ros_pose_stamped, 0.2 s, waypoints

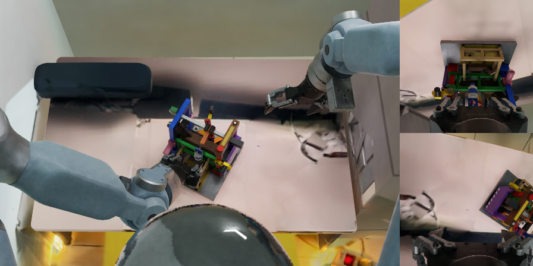R 518 -247 194, 9 24 -97, -1 97 24, 103. L 462 -33 120, 56 -38 -73, 57 82 0, 30. Camera 5 8 1215, 43 -5 -90, -11 -99 0
right_pose: {position: {x: 0.5177, y: -0.2475, z: 0.1938}, orientation: {x: 0.003, y: 0.991, z: 0.123, w: 0.046}}
right_gripper: {position: 0.1032}
left_pose: {position: {x: 0.4622, y: -0.0326, z: 0.1197}, orientation: {x: 0.277, y: 0.889, z: -0.107, w: 0.348}}
left_gripper: {position: 0.0297}

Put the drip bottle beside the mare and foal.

right_pose: {position: {x: 0.5178, y: -0.2476, z: 0.1937}, orientation: {x: 0.003, y: 0.991, z: 0.123, w: 0.046}}
right_gripper: {position: 0.1036}
left_pose: {position: {x: 0.4561, y: -0.0287, z: 0.1277}, orientation: {x: 0.277, y: 0.889, z: -0.107, w: 0.348}}
left_gripper: {position: 0.0310}
